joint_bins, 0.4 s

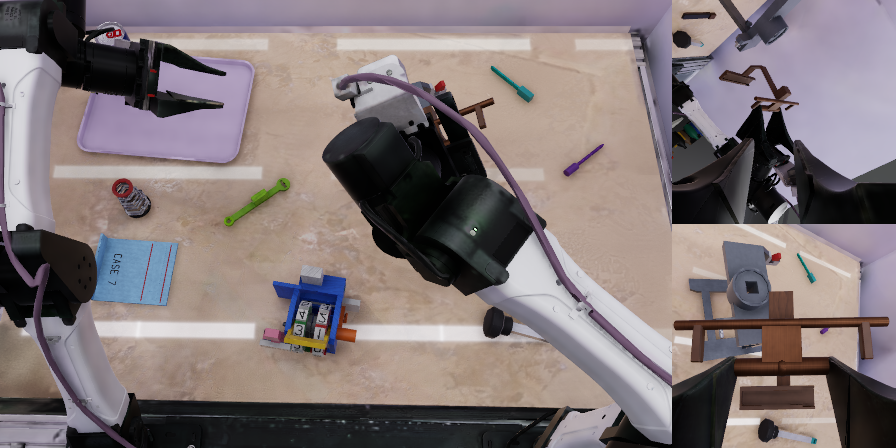R joints 53 93 104 -57 51 6, 327 -99 325, 87 -13 -47, 13 -87 47, 70. L joints 2 123 136 -89 61 -62, 417 165 314, 16 -86 -49, 79 -18 59, 31. Camera 1 -10 907, 37 3 -93, 2 -100 -2

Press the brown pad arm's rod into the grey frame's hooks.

142 123 95 200 133 144 87 128 128 129 127 127 128 93
